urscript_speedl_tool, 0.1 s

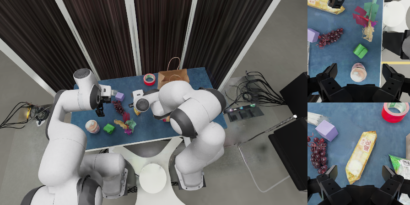R -124 1060 557, -16 86 48, 96 3 27, 85. L -315 888 433, 0 100 -3, 11 -3 -99, 85. Camera 1202, -1 88 47, 100 2 0

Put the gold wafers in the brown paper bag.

speedl(in_tool([-0.019, -0.005, 0.007, 0.00, 0.03, -0.10]), a=5) # right
rq_move(0) # right
speedl(in_tool([0.000, 0.000, 0.000, 0.00, 0.00, 0.00]), a=5) # left
rq_move(0) # left
